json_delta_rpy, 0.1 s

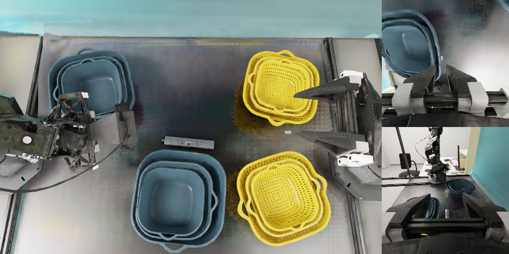R 25 -183 306, 7 100 -4, 100 -7 0, 61. L 37 221 139, 35 4 -94, -93 -14 -35, 18. Camera -129 12 716, 29 -2 -96, 2 -100 3

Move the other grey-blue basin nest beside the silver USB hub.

{"right": {"position": {"x": 0.0, "y": 0.0, "z": -0.3}}, "left": {"position": {"x": 3.5, "y": 1.7, "z": -1.3}, "rotation": {"roll": 0.0, "pitch": -0.1, "yaw": 0.8}, "grip": 0.29}}
